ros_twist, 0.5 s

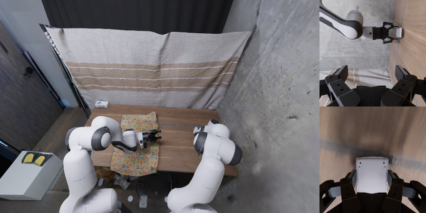R 537 -503 33, -3 0 -100, -97 -22 3, 54. L 516 -88 190, 21 -98 0, -1 -1 -100, 85. Camera -93 -70 1160, 70 0 -72, 4 -100 3

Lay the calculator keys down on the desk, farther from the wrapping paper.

right_twist: {linear: {x: 0.000, y: 0.001, z: -0.005}, angular: {x: 0.01, y: 0.01, z: 0.00}}
right_gripper: {position: 0.077}
left_twist: {linear: {x: 0.000, y: 0.000, z: 0.000}, angular: {x: 0.00, y: 0.00, z: 0.00}}
left_gripper: {position: 0.085}
